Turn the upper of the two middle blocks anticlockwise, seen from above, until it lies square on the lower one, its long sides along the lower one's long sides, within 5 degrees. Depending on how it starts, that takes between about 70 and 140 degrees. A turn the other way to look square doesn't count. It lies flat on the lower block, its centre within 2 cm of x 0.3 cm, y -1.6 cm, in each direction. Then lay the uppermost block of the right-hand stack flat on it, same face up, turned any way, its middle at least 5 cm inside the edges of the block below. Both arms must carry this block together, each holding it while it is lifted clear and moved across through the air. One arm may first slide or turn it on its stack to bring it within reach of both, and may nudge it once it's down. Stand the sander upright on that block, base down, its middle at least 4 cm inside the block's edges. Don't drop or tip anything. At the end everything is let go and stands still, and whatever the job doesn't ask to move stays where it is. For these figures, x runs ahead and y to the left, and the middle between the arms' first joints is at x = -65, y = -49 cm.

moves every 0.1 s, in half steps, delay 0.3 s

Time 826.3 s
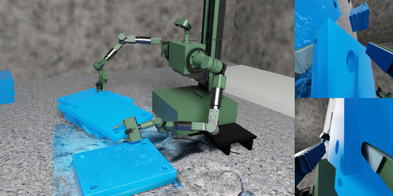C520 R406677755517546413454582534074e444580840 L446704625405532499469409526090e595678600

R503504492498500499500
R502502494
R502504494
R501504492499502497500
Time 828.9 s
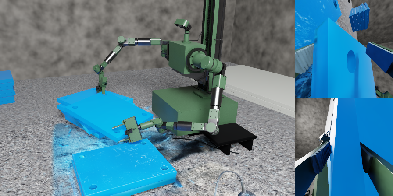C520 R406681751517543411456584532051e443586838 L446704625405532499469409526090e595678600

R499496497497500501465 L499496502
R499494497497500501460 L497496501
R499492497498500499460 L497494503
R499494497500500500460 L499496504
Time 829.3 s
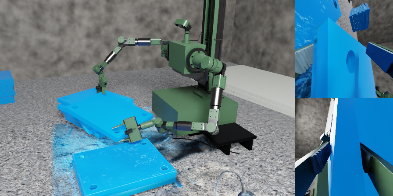C520 R406682751517542411456584532050e443586838 L446704625405532499468409526090e595678600

R501496498
R501496498 L499496502
R501496498 L499496502
R499496497 L499496502
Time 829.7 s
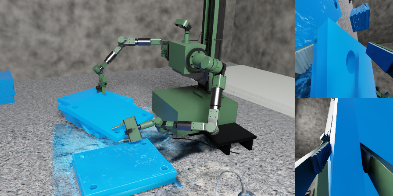C520 R407681751517543411457584532050e443586838 L446704625406533498468409526090e595678600

L499496502
L499496502
L499496502
L499496504
L499496504
L497496501
L497496501
L499496502
L499496504
L499496504
R499500502 L499496502
R501502503 L499496502
R503502503 L499496502
R502502505 L499496504
R504502506 L501496504
R505502504 L501496504
R507502505 L501496504
R507502505 L501496504
R506502507 L501496504
R508502507 L501496504
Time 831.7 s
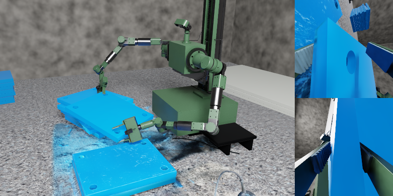C520 R407681751517542411457584532050e443586839 L447704624406533498468409526090e595678600

R508502507 L502496507
R508502507501502503490 L502494507
R508502507 L500494506
R506502507 L500496506
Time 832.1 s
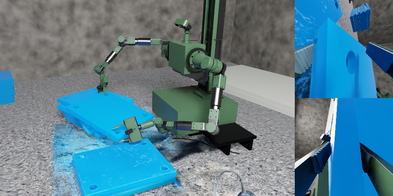C520 R409682752517542411457585532050e443585840 L447704625406533498468409526090e595678600

R506502507 L502496507
R506502507 L502494507
R502502505 L500494506
R505502504 L500494506
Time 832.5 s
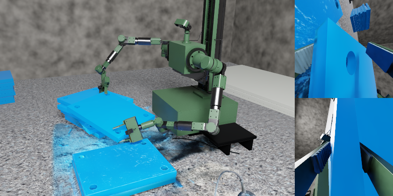C520 R411682752516543411457584533050e443584841 L448705625406533498467409526090e596678600

R507504505499502502490 L500494506
R504502506 L500494506
R504502506 L500494506
R507502505 L500496506
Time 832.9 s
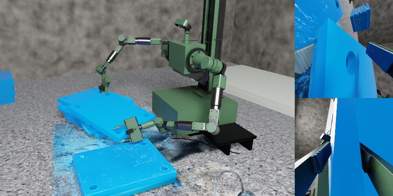C520 R412682753516542411457584533050e443583842 L448705625406533498467409526090e596679600

R503502503 L500494506
R502502505 L500494506
R506502507 L502494507
R504502506 L500494506
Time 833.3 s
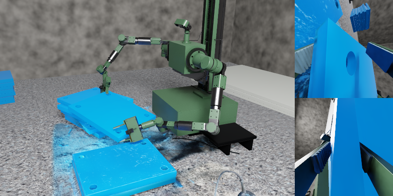C520 R413682754515542411457584533050e444583844 L448705625406533498467409526090e596679600

R504502506 L500496506
R507502505 L500496506
R503502503 L500494506
R501502503 L498494506
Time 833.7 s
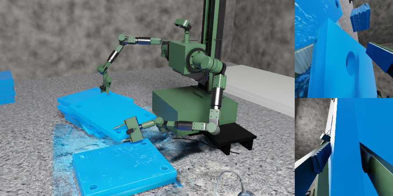C520 R414682754515542411458584533050e444583845 L448705626406533498467409526090e597679600

R501502503 L499494504
L499494504
R499504502 L498494506
L500494506
L499496504
L499496504
L498494506
L498494506
L499494504
L499494504
L498496506
R502500501500502500490 L500496506
R504500501 L501494504
R503500503 L501494504
R505500504 L501496504
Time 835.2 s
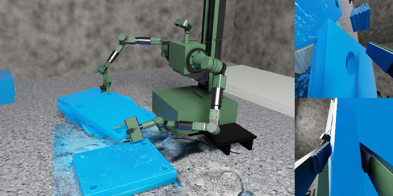C520 R414682755514542410457584533050e444582845 L449704626406533498467409526090e597679600

R508500503 L502496505
R509500503500502500490 L502496505
R509500505 L502496505
R507500505 L502496505
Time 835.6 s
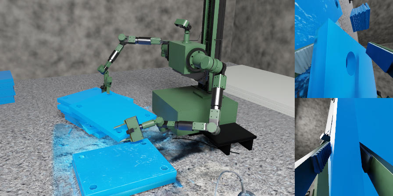C520 R415682755514542410457584533050e444582846 L449704626406533498468409526090e597679600

R508500503 L501494504
R508500503498502499490 L501494504
R506500502 L501496503
R506500502 L501496503
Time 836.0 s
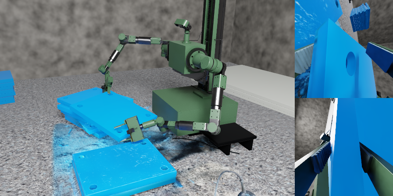C520 R417682756513542410457584533050e445582848 L450704627406533498468409526090e598679600

R508500503 L501496504
R509500503501502498490 L501496503
R509500503 L501496503
R508500503 L502496505
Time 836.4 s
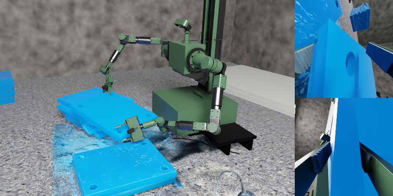C520 R418682756512542410457584533050e445581849 L450704627406533498468409526090e598679600

R508500503500502500490 L502496505
R508500503 L501496503
R506500502 L501496503
L499496504
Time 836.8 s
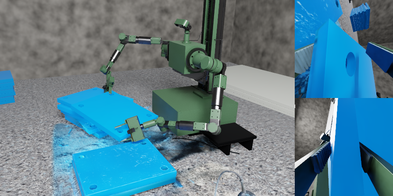C520 R419683757512542410457584533050e445581850 L450704627406533498468409526090e598679600

L499496504
L499496502
L499496504
L499496504
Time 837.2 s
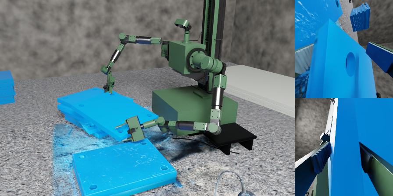C520 R420683757511542410457584534050e446581851 L451704627406533498468409526090e599679600

L499496502
L499494504
L499496504
L499496502
L499496504
L499496504
L499496502
L499496504
R501502496 L499496504
R502504494 L500496500
R502502494 L500496500
R501504498 L499496502
R500506500
R500502500503502499514 L500498500
R501500498501502498505
R503498497499502496509
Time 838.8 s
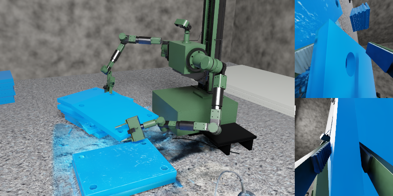C520 R420683757511541410457584533050e446581851 L451704627406533499468409526090e599679600

R503498499
R503494499501504498512
R503494499499504497510
R501494498497504497500
